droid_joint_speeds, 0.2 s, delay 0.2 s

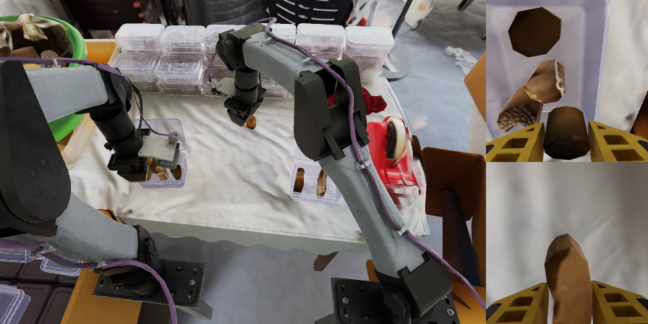R joints 36 152 143 -73 0 -25, 434 87 24, 12 9 -99, 87 -49 6, 27. L joints 17 84 51 -58 0 101, 219 297 56, -1 0 -100, -99 -10 1, 28. Camera -83 7 548, 57 11 -82, 11 -99 -5

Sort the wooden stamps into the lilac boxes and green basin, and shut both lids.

[-0.02, -0.98, -1.37, 0.40, 0.03, 0.99, 1.00, 0.01, -0.07, -0.02, 0.01, 0.01, 0.01, 0.53]
